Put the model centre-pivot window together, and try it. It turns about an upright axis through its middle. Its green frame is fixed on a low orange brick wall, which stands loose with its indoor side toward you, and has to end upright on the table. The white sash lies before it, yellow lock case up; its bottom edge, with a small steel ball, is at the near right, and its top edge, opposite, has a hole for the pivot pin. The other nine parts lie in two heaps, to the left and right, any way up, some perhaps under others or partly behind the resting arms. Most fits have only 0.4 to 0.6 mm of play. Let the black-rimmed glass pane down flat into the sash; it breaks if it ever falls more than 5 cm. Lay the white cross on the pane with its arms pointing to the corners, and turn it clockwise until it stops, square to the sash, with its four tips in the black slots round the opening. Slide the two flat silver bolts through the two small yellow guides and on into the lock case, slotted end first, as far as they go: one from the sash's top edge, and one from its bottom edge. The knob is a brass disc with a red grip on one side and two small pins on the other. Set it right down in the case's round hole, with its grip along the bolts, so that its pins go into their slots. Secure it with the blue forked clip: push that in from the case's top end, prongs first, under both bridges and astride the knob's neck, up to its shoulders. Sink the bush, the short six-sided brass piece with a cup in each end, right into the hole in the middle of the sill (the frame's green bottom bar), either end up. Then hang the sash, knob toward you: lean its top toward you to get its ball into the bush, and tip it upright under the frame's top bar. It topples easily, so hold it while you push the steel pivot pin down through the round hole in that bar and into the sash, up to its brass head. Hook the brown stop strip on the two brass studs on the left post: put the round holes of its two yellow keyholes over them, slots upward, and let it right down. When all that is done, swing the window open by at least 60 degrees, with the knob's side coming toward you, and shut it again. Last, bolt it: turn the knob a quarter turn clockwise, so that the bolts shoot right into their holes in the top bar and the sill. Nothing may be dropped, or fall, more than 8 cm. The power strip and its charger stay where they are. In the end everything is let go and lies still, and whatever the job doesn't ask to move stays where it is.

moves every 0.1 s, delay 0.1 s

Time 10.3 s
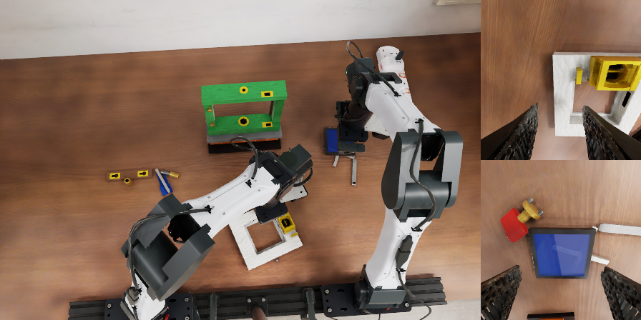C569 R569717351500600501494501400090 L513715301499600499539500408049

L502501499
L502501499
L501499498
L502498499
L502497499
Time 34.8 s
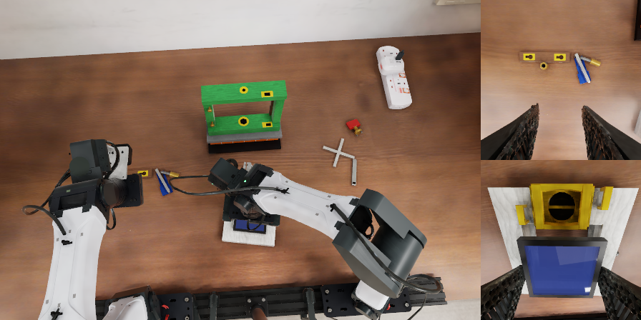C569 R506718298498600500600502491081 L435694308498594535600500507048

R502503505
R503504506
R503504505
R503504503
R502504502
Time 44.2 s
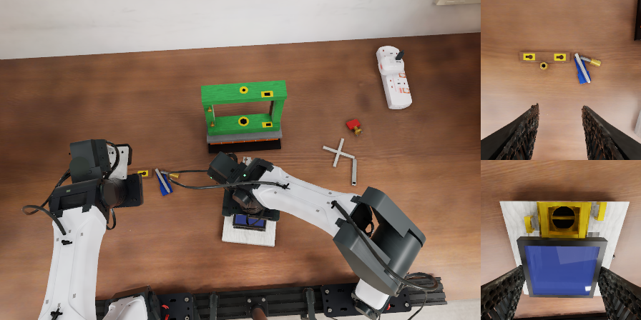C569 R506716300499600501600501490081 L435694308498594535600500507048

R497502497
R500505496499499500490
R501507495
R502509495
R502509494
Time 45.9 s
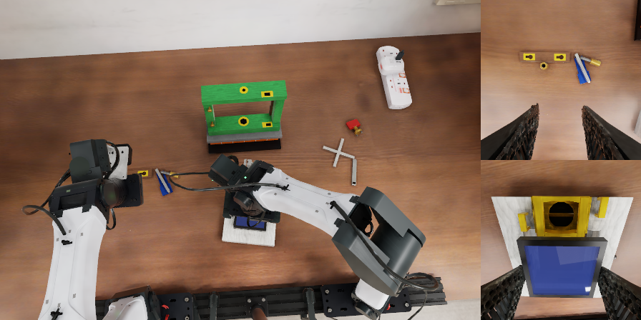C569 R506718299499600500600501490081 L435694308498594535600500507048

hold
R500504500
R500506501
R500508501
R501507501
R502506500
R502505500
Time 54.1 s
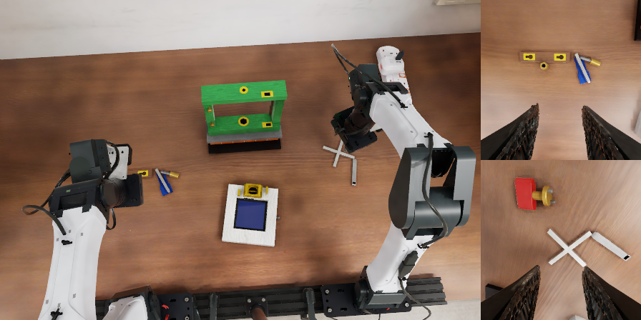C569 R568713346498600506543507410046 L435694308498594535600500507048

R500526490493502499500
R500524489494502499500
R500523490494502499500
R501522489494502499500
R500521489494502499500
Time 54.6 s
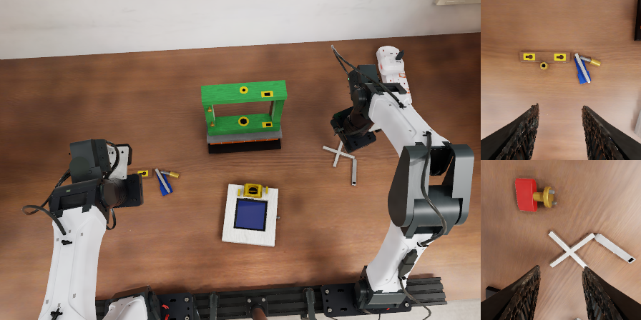C569 R568715347498600506542506409046 L435694308498594535600500507048

R500518490495501499500
R500511495497500499500
R501504499
hold
hold
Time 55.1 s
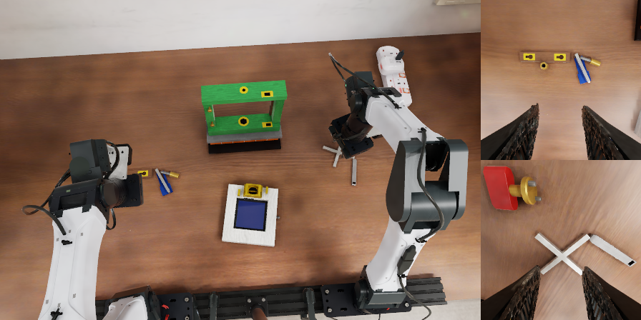C569 R568720344498600501541502409046 L435694308498594535600500507048

hold
R500506500
R499511499
R499513497
R498512495
R498510497
R498509498
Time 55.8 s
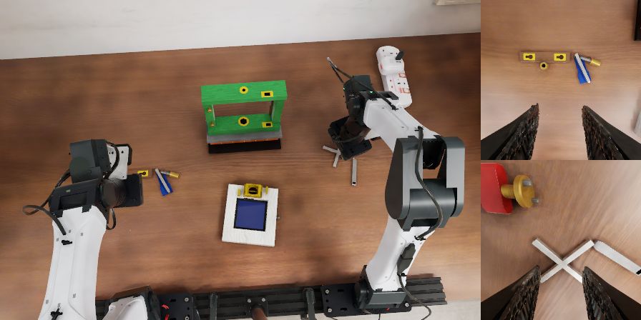C569 R569723344499600502541502409046 L435694308498594535600500507048

R498510498
R498510498
R498507497
R498503497
R498501498
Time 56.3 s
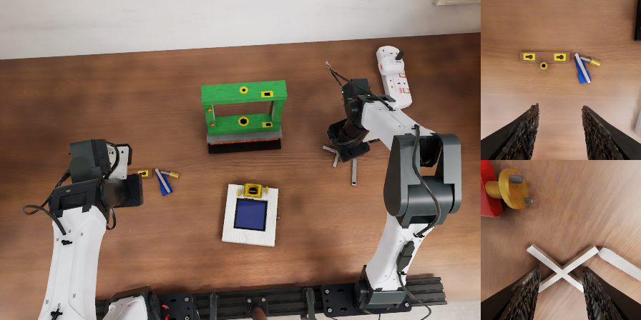C569 R569727344499600502540502409046 L435694308498594535600500507048

R498500499
R498500499
R498500499
R498501499
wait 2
R500500499500500500494
R500500499500500500494
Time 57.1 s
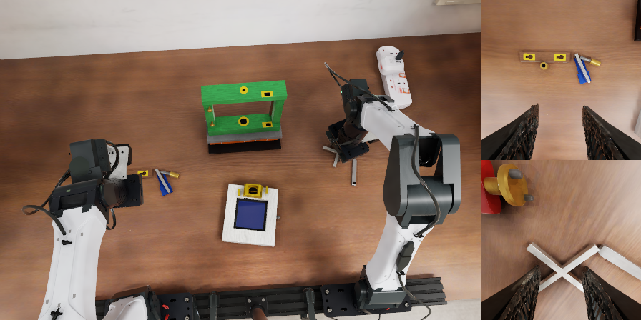C569 R568727344499600502541502409045 L435694308498594535600500507048

R500500499500500500488
R500500498500500500488
R501500498499500500488
R501500497499500500488
R501500498499500500488
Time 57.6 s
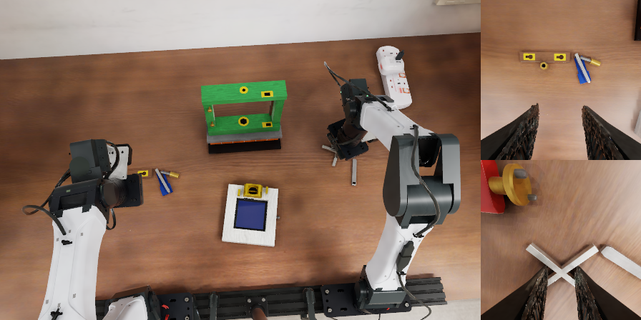C569 R568727345499600503541503409028 L435694308498594535600500507048

R501500498500500500488
R501500499500500500494
R501500498499500500494
R501500498499500500494
R501500499500500500504
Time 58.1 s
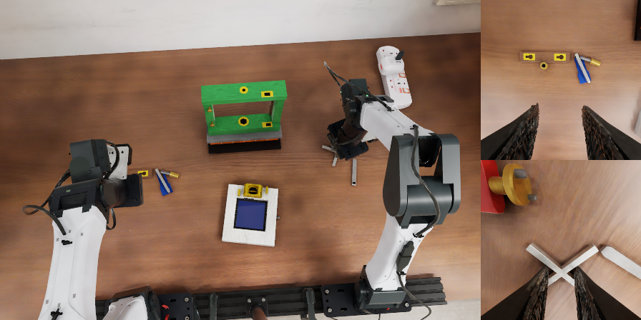C569 R568727345499600503541503409028 L435694308498594535600500507048

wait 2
R500482504502500500500
R499464509505500500500
R490464500504495500500
R480466499507490501500
R475471496507487501500
R469476487505484501500
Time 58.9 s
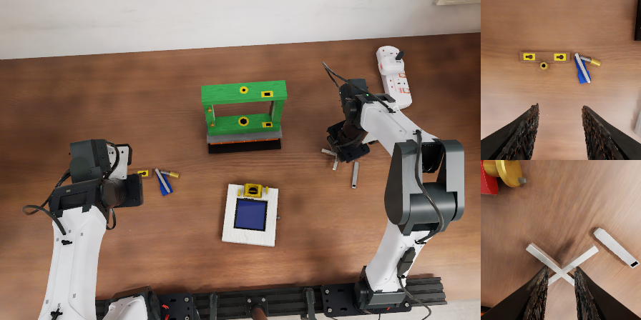C569 R565722340499600499545500411028 L435694308498594535600500507048

R467478485505483501500
R468477488505484501500
R467475489506483502500
R466476488506483502500
R467477488505484502500
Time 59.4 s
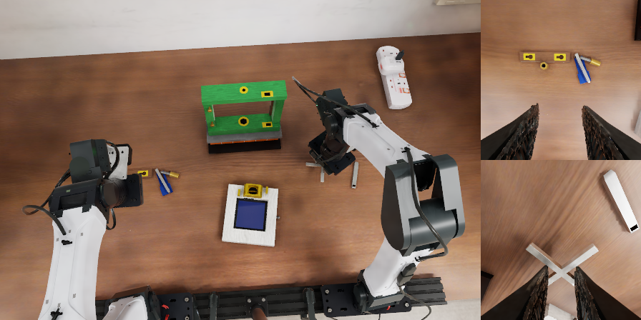C569 R553718330500600498563499422028 L435694308498594535600500507048

R465479488505483502500
R464481486505483502500
R467483487504484502500
R467484486504484502500
R465485486504483503500
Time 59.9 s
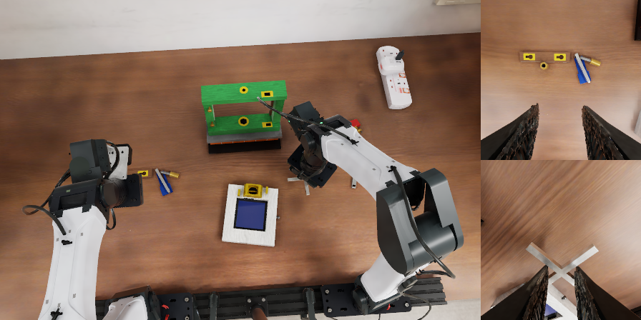C569 R540715321500600498578498438028 L435694308498594535600500507048

R467486486504484503500
R465487486504484503500
R463488484504483503500
R465488485504485503500
R465489484504484503500
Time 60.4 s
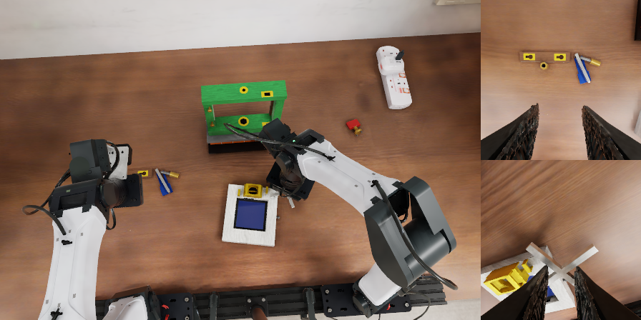C569 R528715311501600497590498457028 L435694308498594535600500507048

R464489484504484504500
R465489486504485504500
R465489486503485504500
R466490488503486504500
R466490490503486504500
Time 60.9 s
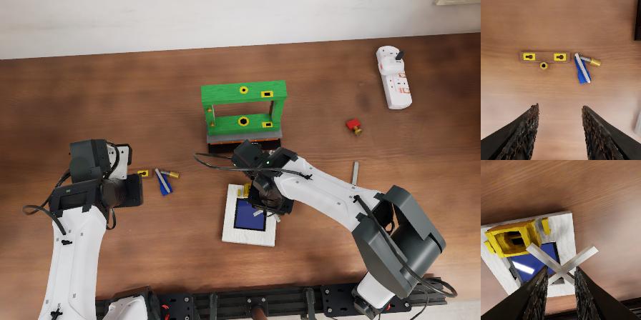C569 R517715302502600497597498476028 L435694308498594535600500507048

R470490495503489504500
R474495501503492505500
R477499504503494505500
R479501504503495504500
R479502504503496504500
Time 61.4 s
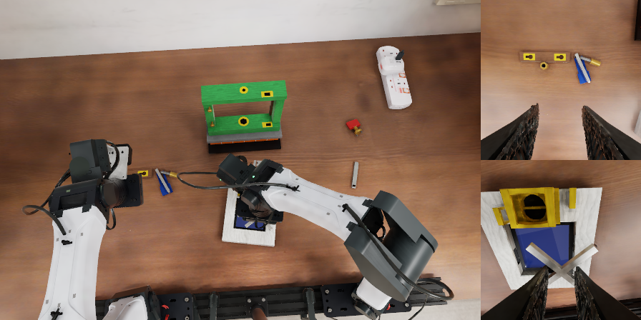C569 R511716297502600498599498487028 L435694308498594535600500507048

R481501504502496504500
R485502505502497504500
R486503506502498504500
R488504505502498504500
R490504503501498502500
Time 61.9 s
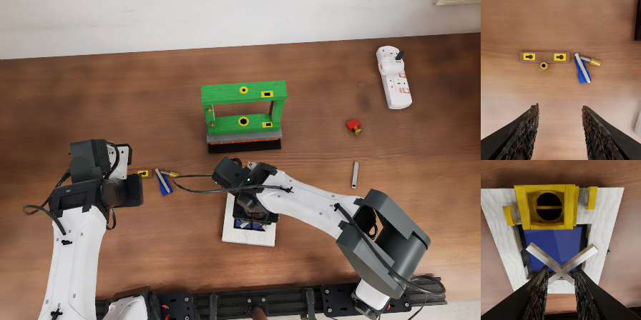C569 R509718297500600499599500489028 L435694308498594535600500507048

R491502502
R490499503501498503500
R490498504502498503500
R490497504502498503500
R490497504502498503500
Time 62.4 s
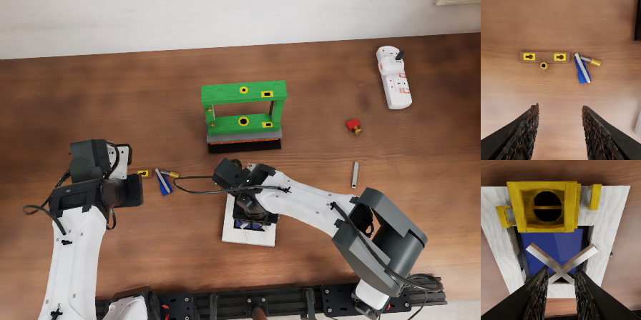C569 R509720297501600499599499489028 L435694308498594535600500507048

R491497503501499503500
R493497503
R494497503
R494497503
R494497503
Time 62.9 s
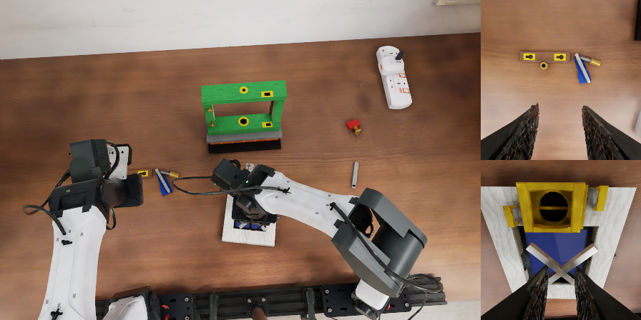C569 R508720298500600499600500491028 L435694308498594535600500507048

R495497502
R497498500
hold
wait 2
R500503502500500500500
R500505504501500499500
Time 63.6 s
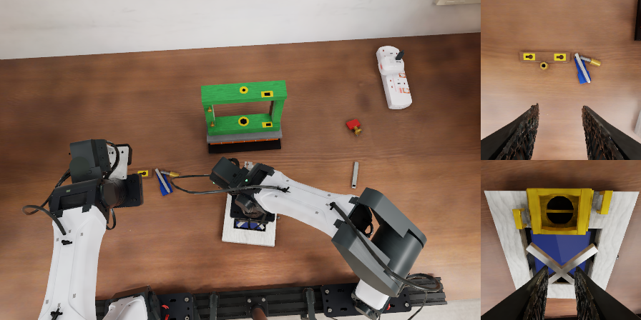C569 R507719298498600500600502491028 L435694308498594535600500507048

R501506504
R501507504
R501507505501500498500
R502505504
R503505503
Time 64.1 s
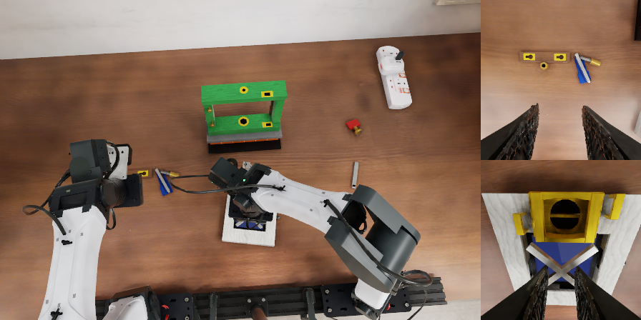C569 R506721299498600500600502491028 L435694308498594535600500507048

R503505503
R503505503
R505504502
R506503501
R505502501
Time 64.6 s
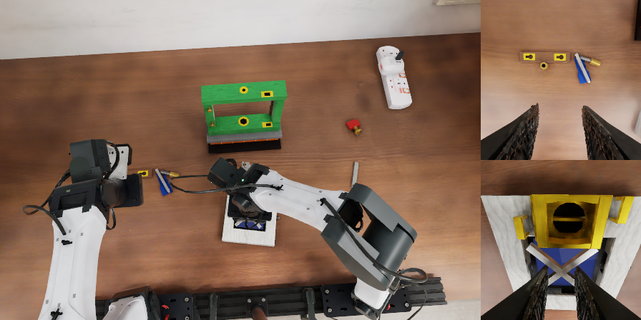C569 R505723299498600500600502491028 L435694308498594535600500507048

R505502501
R506502501
R505502501
R505502501
R505502501
R504502500
R504502499
R503502499
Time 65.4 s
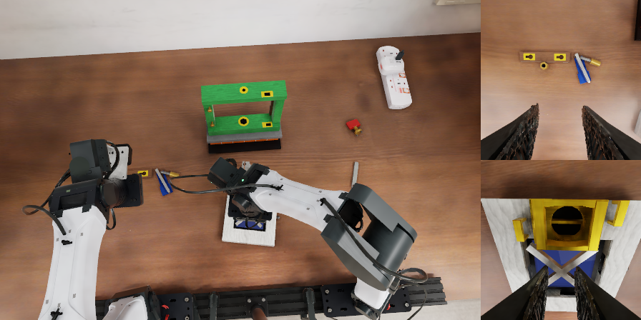C569 R505723300499600501600501491028 L435694308498594535600500507048

R503502499
R502502498
R502502498
R501501499
hold
hold
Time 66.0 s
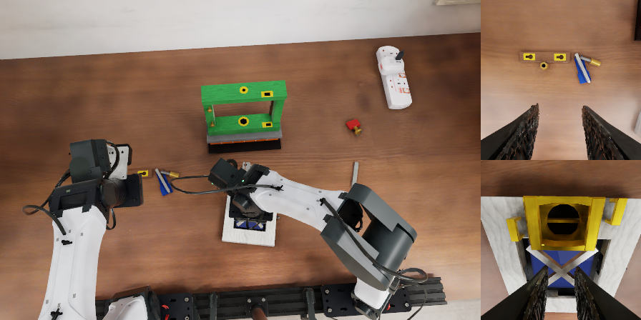C569 R506723300500600501600500491028 L435694308498594535600500507048

hold
R500502500499499500500
R500504499
R500504499498506500500
R500503500498514500500
R500503500498522501500
R500503500499527501500
R500503500499530500500
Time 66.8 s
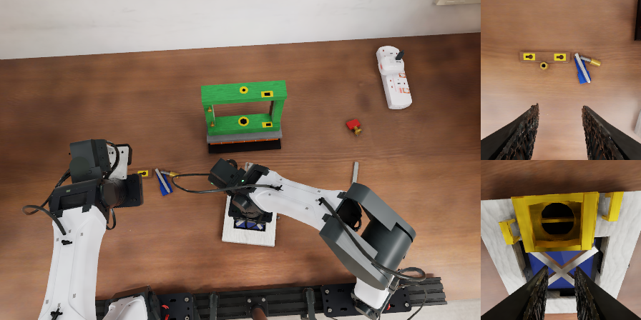C569 R506724299500600500598500482028 L435694308498594535600500507048

R501503500499531500500
R501502500499531500500
R502502500499532500500
R501502500498533500500
R502502499498533500500
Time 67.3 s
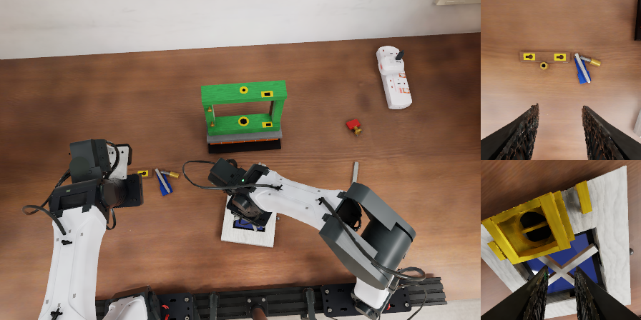C569 R506724300499600501587501451027 L435694308498594535600500507048

R502502499498534500500
R502502500499535500500
R502502500498526499500
R503502499498517499500
R502502500499511499500
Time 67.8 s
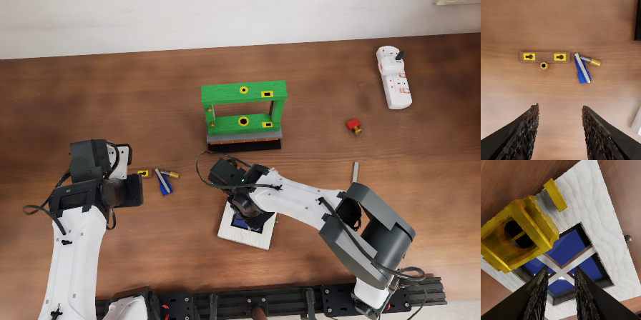C569 R506724299499600501568501426027 L435694308498594535600500507048

R502502500499508500500
R502502500499506499500
R503502499499505499500
R502502500499504499500
R502502500499503500500
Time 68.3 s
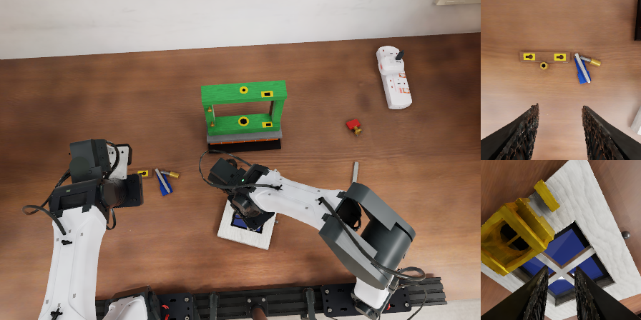C569 R506724299499600501564501423027 L435694308498594535600500507048

R502502500
R502502500
R502502500
R502502500
R502502500
R501502498499493499500
R500503496498487498500
R500503498498495498500
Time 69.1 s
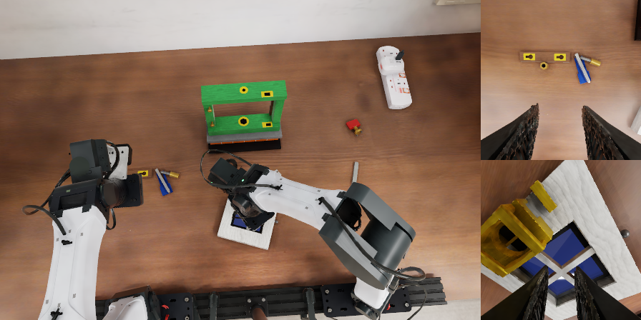C569 R506724299499600500562501422027 L435694308498594535600500507048

R500503499498505499500
R501503499499513499500
R501503499499520499500
R501503499499517499500
R501503499499511499500
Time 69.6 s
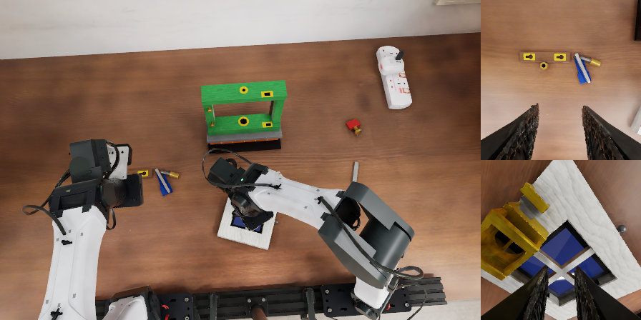C569 R506724299499600500556500417027 L435694308498594535600500507048

R501503499499505499500
R501503499
R501503499
R501503499
R501503499
R501503499
R501503499
R501503499
R501503499
R501503499
R501503499
R501503499499502499515
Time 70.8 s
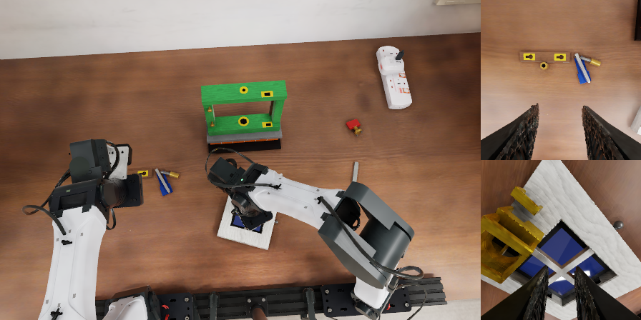C569 R506724299500600500549500413027 L435694308498594535600500507048

R501503499499502499515
R501503500500501499510
R500503503
R500503503
R500503503
